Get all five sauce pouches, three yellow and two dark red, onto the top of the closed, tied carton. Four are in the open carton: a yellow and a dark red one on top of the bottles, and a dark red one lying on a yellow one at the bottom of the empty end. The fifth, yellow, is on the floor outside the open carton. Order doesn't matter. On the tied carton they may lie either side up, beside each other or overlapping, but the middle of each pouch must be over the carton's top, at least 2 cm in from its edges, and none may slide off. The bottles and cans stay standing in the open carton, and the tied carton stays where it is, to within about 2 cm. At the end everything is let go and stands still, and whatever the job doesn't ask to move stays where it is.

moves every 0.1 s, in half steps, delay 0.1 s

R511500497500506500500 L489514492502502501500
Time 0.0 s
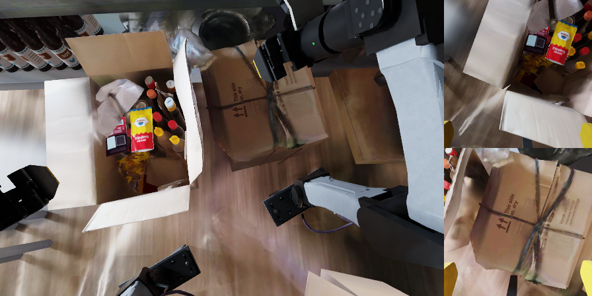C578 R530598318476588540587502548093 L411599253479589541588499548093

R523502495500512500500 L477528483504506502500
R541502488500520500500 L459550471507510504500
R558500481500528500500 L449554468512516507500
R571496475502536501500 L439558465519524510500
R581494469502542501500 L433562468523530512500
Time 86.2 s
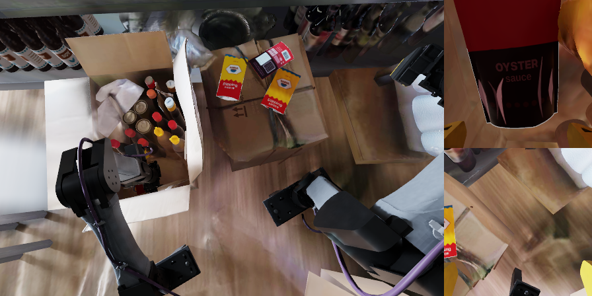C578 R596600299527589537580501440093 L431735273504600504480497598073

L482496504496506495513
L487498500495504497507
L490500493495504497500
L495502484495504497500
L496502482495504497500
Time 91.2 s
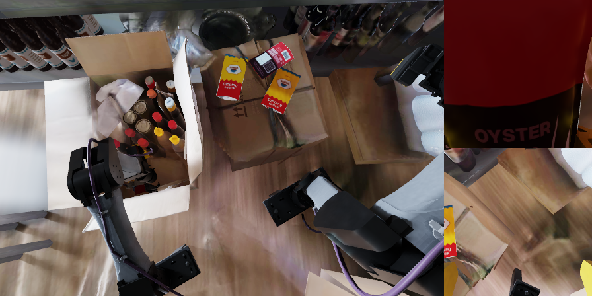C578 R596600299527589537580501440093 L429748272508600498481504598067

L498500508504498502495
L498500508504498502495
L500490509505498503495
L501480512504498505506
L504458514
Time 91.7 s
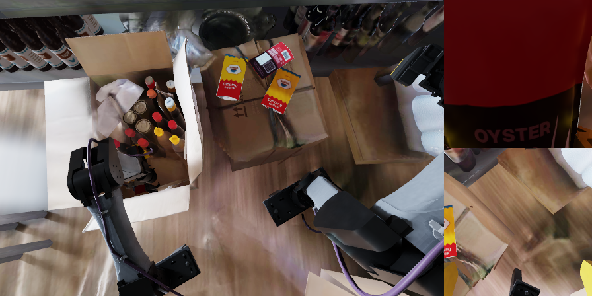C578 R596600299527589537580501440093 L429748272508600498481504598066

L508434518
L509402525505498503500
L511378538507498504500
L508364548509498505500
L508362541509498505500
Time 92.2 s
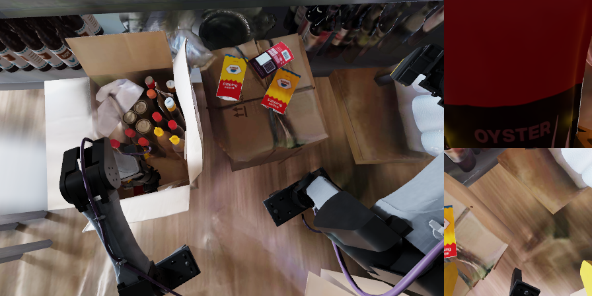C578 R596600299527589537580501440093 L430738271508600497481505598066

L505366521
L504370505
L505382496
L503392495
L503424495
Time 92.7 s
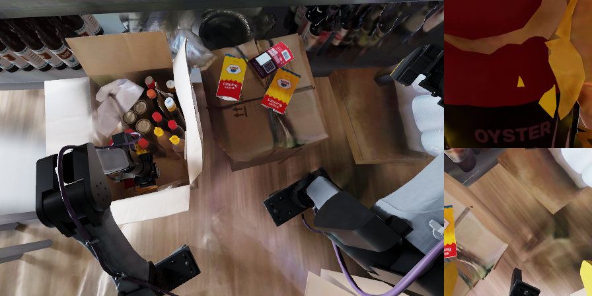C578 R596600299527589537580501440093 L430717276507600500482501598066

L504450493
L506470494
L505474496
L503474499
L501474503
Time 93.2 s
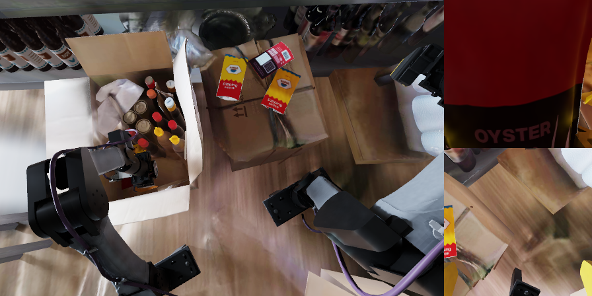C578 R596600299527589537580501440093 L430712275507600498482503598066

L503474504
L503474504
L503474504
L503474504
L503474504
L501476507
L497480510
L498490508
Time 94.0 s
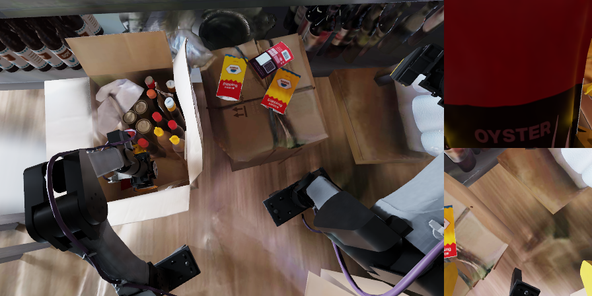C578 R596600299527589537580501440093 L430709275507600499481502598066

L501496503
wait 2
L501478503
L501456503
L501420503
L501396503
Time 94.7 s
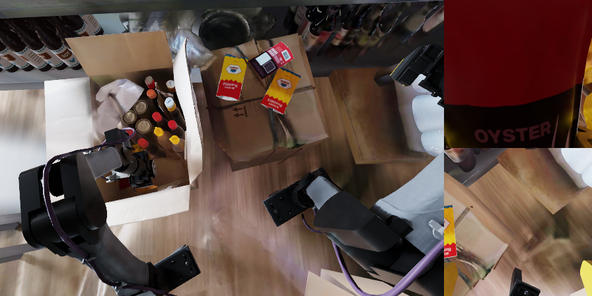C578 R596600299527589537580501440093 L430705275507600500481502598066

L505376498500502500500
L510366494496504498500
L524362497496516498500
L536358506498528499500
L555360512500544500500
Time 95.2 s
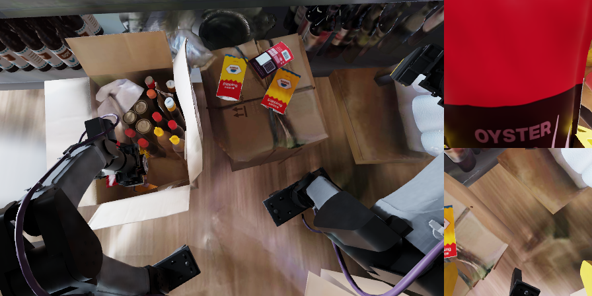C578 R596600299527589537580501440093 L431681276506600502482499598066

L567366511500556500500
L577376510500566500500
L580384507500572500500
L584392509500574500500
L587394511502576501500
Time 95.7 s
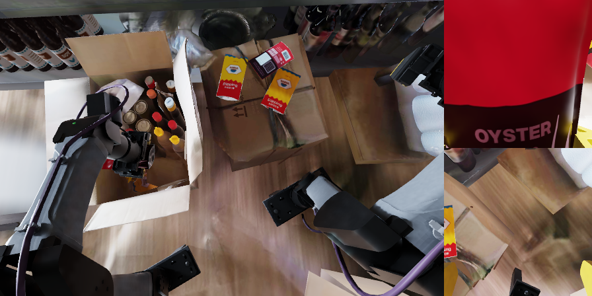C578 R596600299527589537580501440093 L445656279506600502517497599066

L592402516504578502500
L596410516506578501500
L601424516506578501500
L606436519504576500500
L615456523504576500500
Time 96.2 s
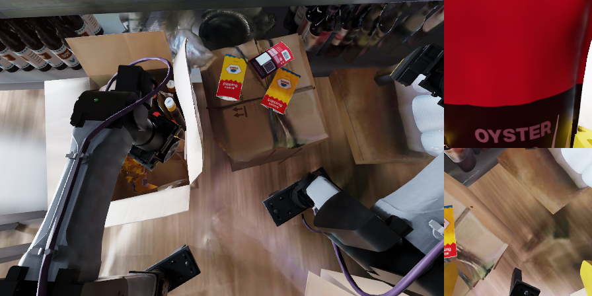C578 R596600299527589537580501440093 L464639282507600502560494580066

L621476529504576502500
L626506532501576503500
L628520533501576503500
L623530537504574502500
L620536538506574501500
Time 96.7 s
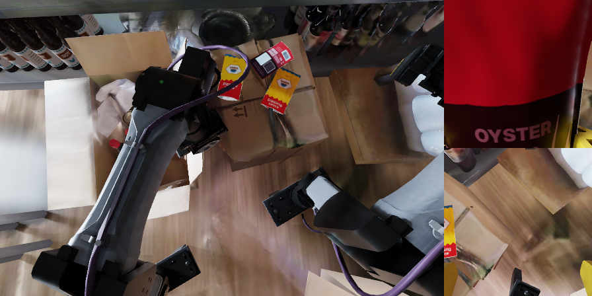C578 R596600299527589537580501440093 L489634285507600502589493544066

L613546539507576499500
L609554538509576500500
L603564540510578499500
L604570543511578497500
L604576547514578496500
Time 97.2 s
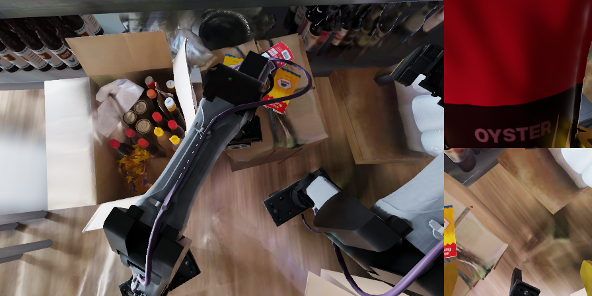C578 R596600299527589537580501440093 L508642287506600498600494501066

L605580550517580493500
L607584551518580492500
L608586552518580492500
L600590554516570491500
L590596553515560490500
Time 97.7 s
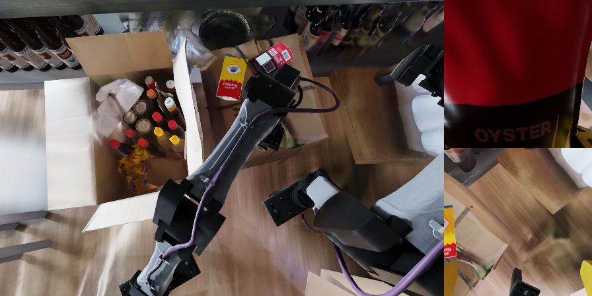C578 R596600299527589537580501440093 L524656291506600497590493457066

L567588548514542492500
L553580545511526492500
L543562542511516492500
L543548539512512491500
L536538533512510491500
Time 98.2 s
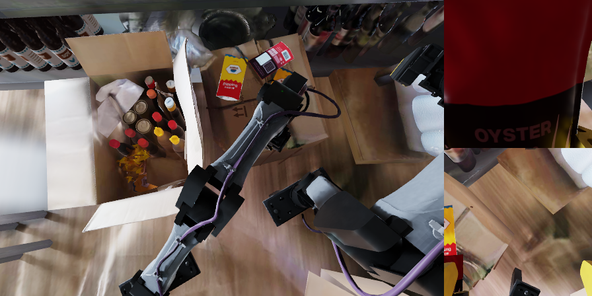C578 R596600299527589537580501440093 L531669295506600497581493441066

L534534530509508491500
L533532527509508491500
L531532526508508493500
L529530522508508493515
L529528522508508493515
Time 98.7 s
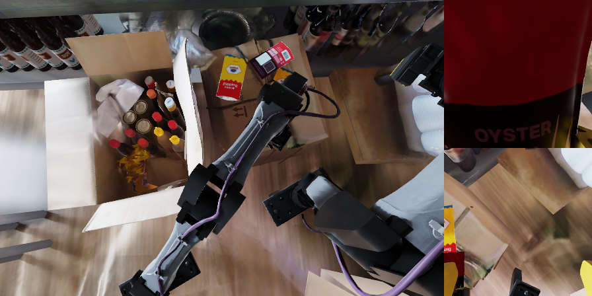C578 R596600299527589537580501440093 L532670296507600498580493440069

L527528521508506493510
L528528520507506492500
L526528519506506494500
L524528518506506494500
L526528519506506494500
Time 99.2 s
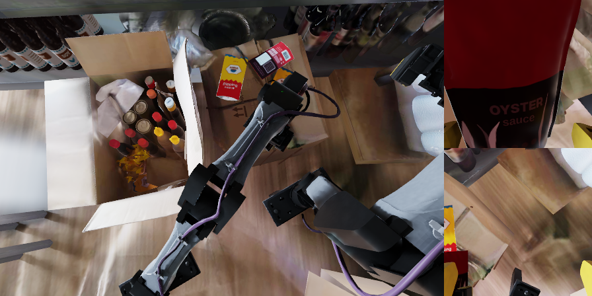C578 R596600299527589537580501440093 L532670297507600499580493440080

L526530519506506494500
L526530519506506494500
L525532516506506494500
L525532516506506494500
L521530511505506496500
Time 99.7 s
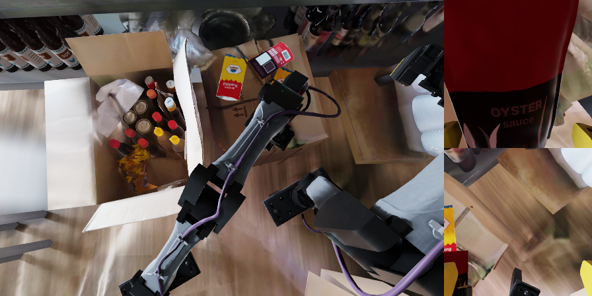C578 R596600299527589537580501440093 L533670297508600500580493440080

L518530510502506496500
L517530507501506498500
L515530506
L517528507
L517526507502506496500
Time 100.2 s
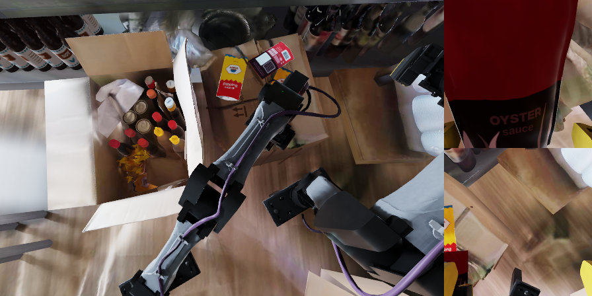C578 R596600299527589537580501440093 L533670298509600501579494440080

L517526507502506496500
L515526506
L515526506
L513526505
L513526505
L515526506
L515526506
L515526506
L515526506
L515526506
L513524505
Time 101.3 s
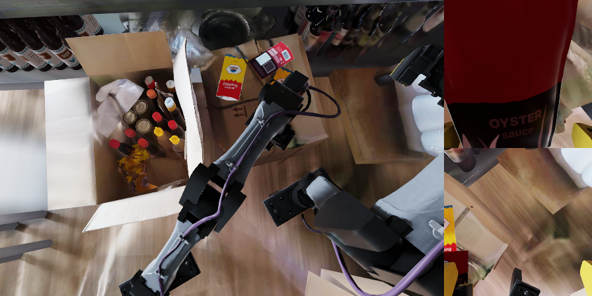C578 R596600299527589537580501440093 L533671298509600501579494439080

L513518505
L513518505
L514518503
L507498499
L501478494
L488446484501498498508
L476414478501494498508
L449388472499474497496
L427372474500454496495
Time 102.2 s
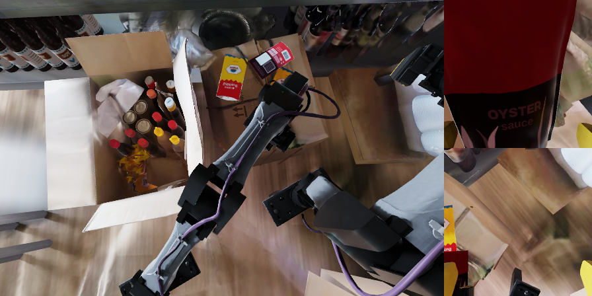C578 R596600299527589537580501440093 L532668297508600500579494439086

L413380476497436496491
L399398484496424498493
L397418485494420499491
L396430478490420501492
L395432475490420501491
